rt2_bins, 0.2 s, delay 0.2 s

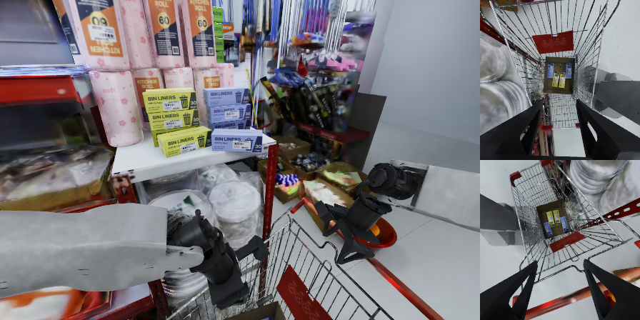R 487 -180 -196, 0 38 -93, 100 0 0, 78. L 412 66 -241, 13 -37 -92, -95 -32 0, 58. Base. Camera 148 61 223, 89 0 -45, -1 -100 0

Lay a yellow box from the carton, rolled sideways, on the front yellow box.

0 128 128 128 128 128 128 33 128 128 128 128 128 128 86 129 128 128
